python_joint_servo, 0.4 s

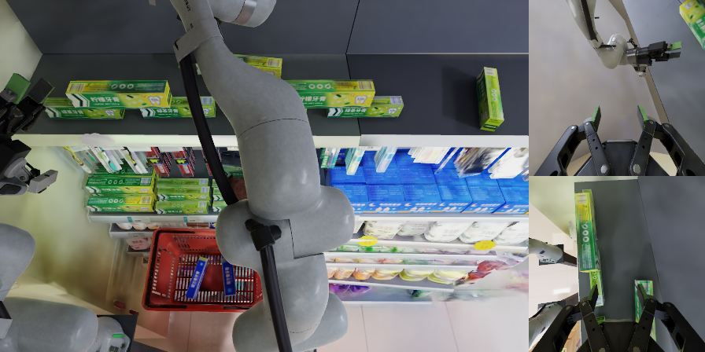R joints 14 6 -3 -69 28 87 -69, 563 -35 625, 9 50 -86, 99 -10 5, 79. L joints -8 -74 0 -152 -117 142 -129, 311 147 776, 62 -65 43, 67 16 -72, 76. Camera -105 -222 1175, 51 0 -86, 0 -100 0
right.servo_j([0.242, 0.106, -0.048, -1.200, 0.481, 1.526, -1.196])
right.gripper.move(0.079)
left.servo_j([-0.134, -1.297, -0.009, -2.654, -2.044, 2.476, -2.253])
left.gripper.move(0.076)

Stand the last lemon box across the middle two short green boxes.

right.servo_j([0.100, 0.181, -0.135, -1.173, 0.538, 1.544, -1.360])
right.gripper.move(0.080)
